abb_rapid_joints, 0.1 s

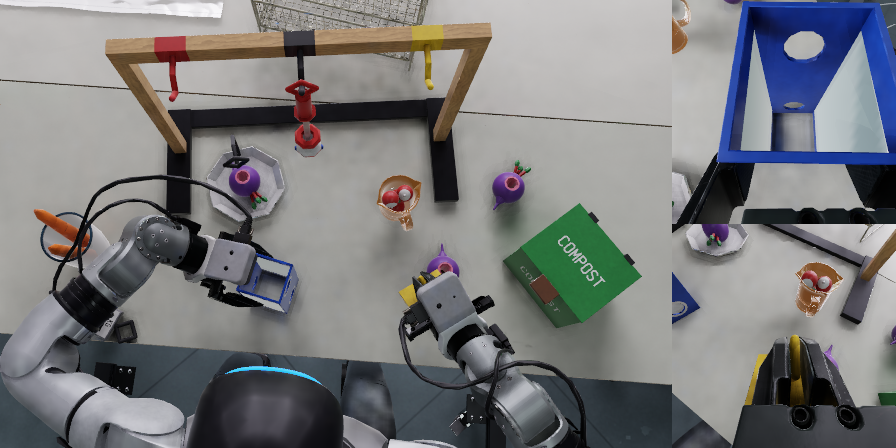R joints 15 -71 -25 -55 78 48 -7, 225 -141 117, 68 43 -59, 58 -81 8, 6. L joints -37 64 -34 -14 -29 15 -68, 210 71 67, -14 -75 -64, -98 19 0, 54. Camera 86 -43 927, 24 2 -97, 10 -100 0
T_ROB_R: MoveAbsJ [15.0,-70.6,-24.9,-55.1,77.6,47.5,-7.1], vmax, fine, tool0;
T_ROB_R: g_MoveTo 5.8;
T_ROB_L: MoveAbsJ [-37.4,63.9,-33.9,-13.7,-28.7,15.0,-67.5], vmax, fine, tool0;
T_ROB_L: g_MoveTo 54.3;

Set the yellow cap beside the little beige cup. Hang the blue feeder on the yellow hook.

T_ROB_R: MoveAbsJ [22.9,-59.8,-14.2,-59.3,55.6,32.7,-7.4], vmax, fine, tool0;
T_ROB_R: g_MoveTo 0.0;
T_ROB_L: MoveAbsJ [-39.2,65.2,-32.6,-15.7,-30.8,18.6,-68.2], vmax, fine, tool0;
T_ROB_L: g_MoveTo 13.6;
